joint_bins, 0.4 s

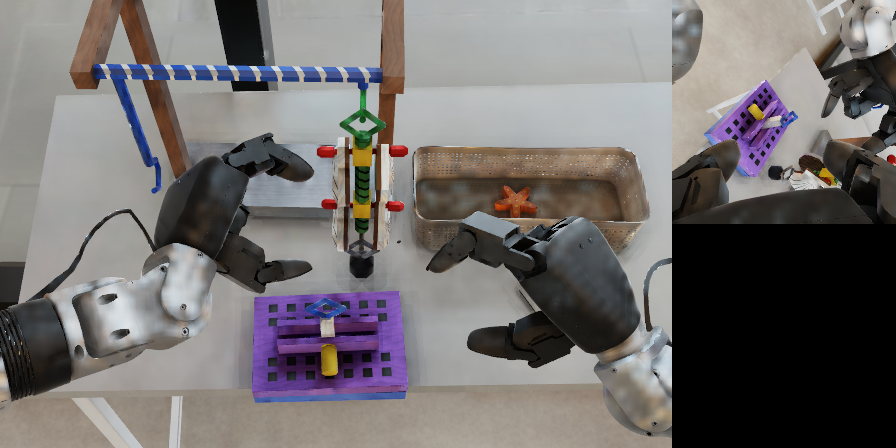R joints -53 -75 86 -11 9 -24 -52, 272 -66 183, 1 83 -56, 49 49 72, 61, tips -25 62 126, -23 132 118, -53 60 57. L joints -68 64 -85 -15 -58 15 50, 355 64 166, 28 -76 -59, 93 5 38, 69, tips 7 42 129, 7 122 134, 42 40 58. Camera -3 -1 702, 55 5 -83, 6 -100 -2

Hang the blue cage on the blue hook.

128 128 128 128 128 128 128 179 128 128 128 128 128 128 128 128 128 134 126 123 112 106 147 144 203 128 128 128 128 128 128 128 128 128
